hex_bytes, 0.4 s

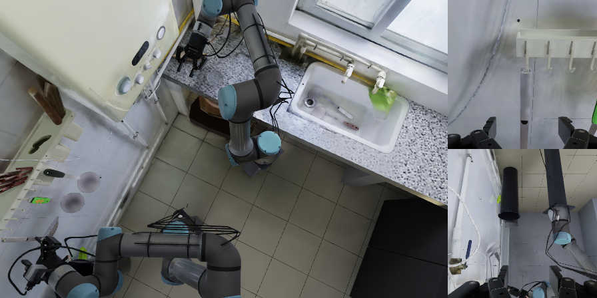R -170 1183 588, -40 35 -85, 90 -1 -43, 54. L -658 1052 -132, -82 40 40, 44 0 90, 78. Camera 1764, 0 98 20, 100 0 0

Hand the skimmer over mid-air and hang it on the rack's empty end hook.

8008008008008008005F47F47FC7BE80080080000A
